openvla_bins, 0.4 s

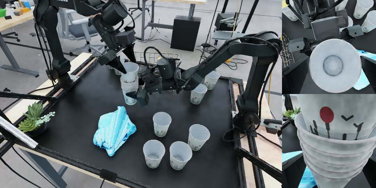R -44 -23 701, -92 11 37, 21 -66 72, 72. L -47 -109 626, 52 78 35, -43 60 -67, 75. Camera 593, 0 -74 -67

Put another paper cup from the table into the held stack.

128 128 128 128 128 128 223 127 143 142 128 129 127 255
